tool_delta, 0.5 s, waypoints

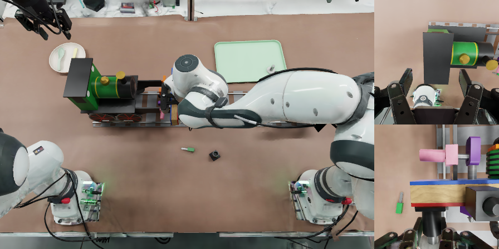R -12 876 375, -2 100 -4, -1 4 100, 28. L -435 582 531, 0 100 -1, 100 0 4, 70. Camera 1039, -1 94 35, 100 1 0

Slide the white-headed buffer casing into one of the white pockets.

R502502518499501500472 L500500500500500500501
